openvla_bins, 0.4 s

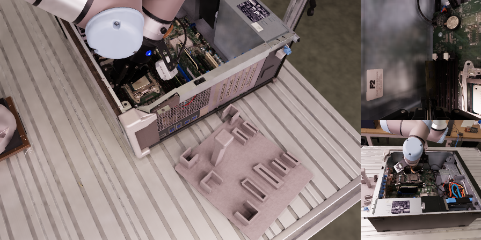R -159 -69 655, -52 64 57, 68 -10 73, 8. Camera 617, 1 -45 -89

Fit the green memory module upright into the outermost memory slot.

130 128 131 132 133 120 22
